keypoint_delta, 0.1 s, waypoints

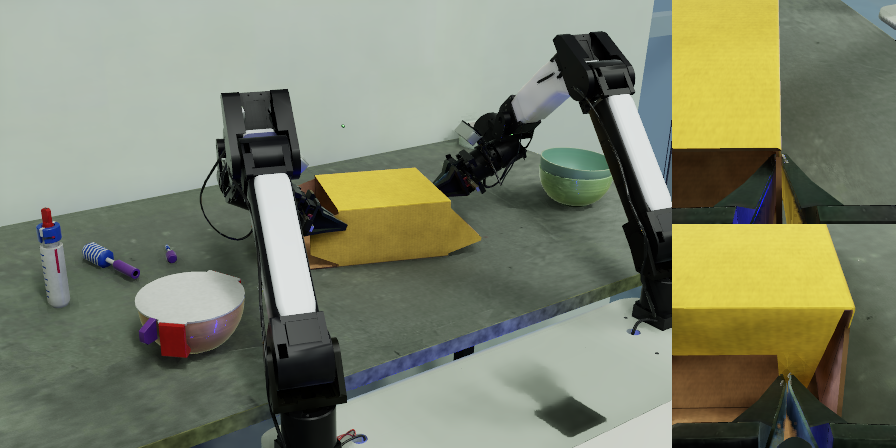R 177 534 1436, -87 46 -19, -21 1 98, 0. L 7 515 1234, 88 43 20, 23 -3 -97, 3. Camera 592, 0 38 92, 100 0 0

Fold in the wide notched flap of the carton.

R519496506498497494496497503 L500500500500500504502500496
